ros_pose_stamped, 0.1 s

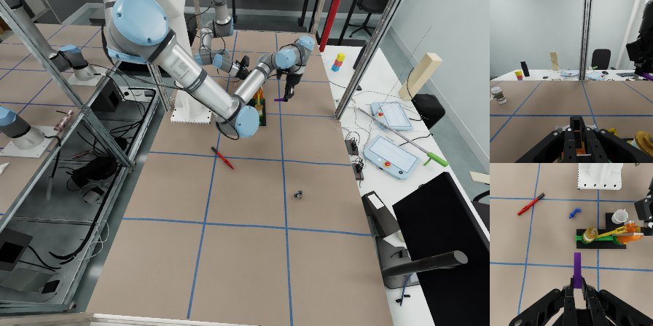R 592 -134 238, -12 -1 -99, -2 100 0, 20. L 451 92 177, 89 2 -45, 2 -100 -1, 15. Camera 402 -1118 1009, -2 56 -83, 100 6 1
right_pose: {position: {x: 0.5919, y: -0.1342, z: 0.2375}, orientation: {x: 0.010, y: -0.998, z: 0.003, w: 0.062}}
right_gripper: {position: 0.0197}
left_pose: {position: {x: 0.4511, y: 0.0923, z: 0.1775}, orientation: {x: -0.852, y: -0.009, z: -0.524, w: 0.009}}
left_gripper: {position: 0.0146}

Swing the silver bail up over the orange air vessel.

right_gripper: {position: 0.0000}
left_pose: {position: {x: 0.4465, y: 0.0926, z: 0.1810}, orientation: {x: -0.841, y: -0.010, z: -0.540, w: 0.008}}
left_gripper: {position: 0.0000}
